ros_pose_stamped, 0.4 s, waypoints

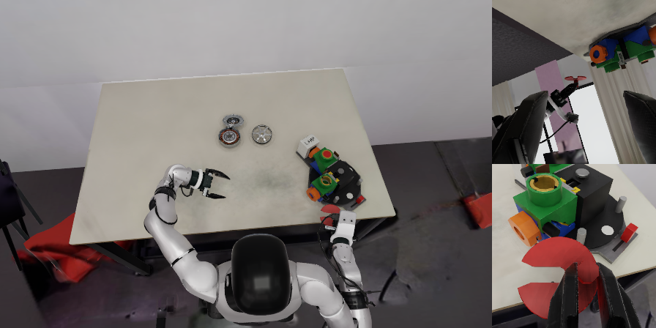R 213 -297 117, 89 -26 -38, -25 -97 7, 16. L 321 83 156, -7 -84 -54, 92 -27 30, 59. Camera -100 35 1049, 49 -3 -87, -5 -100 0
right_pose: {position: {x: 0.2134, y: -0.2974, z: 0.1165}, orientation: {x: 0.827, y: -0.083, z: 0.546, w: 0.100}}
right_gripper: {position: 0.0156}
left_pose: {position: {x: 0.3214, y: 0.0834, z: 0.1555}, orientation: {x: 0.743, y: 0.468, z: -0.287, w: 0.383}}
left_gripper: {position: 0.0593}

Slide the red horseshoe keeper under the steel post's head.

right_pose: {position: {x: 0.2399, y: -0.3522, z: 0.1533}, orientation: {x: 0.819, y: -0.125, z: 0.548, w: 0.114}}
right_gripper: {position: 0.0000}
left_pose: {position: {x: 0.3219, y: 0.0878, z: 0.1571}, orientation: {x: 0.744, y: 0.469, z: -0.284, w: 0.382}}
left_gripper: {position: 0.0600}
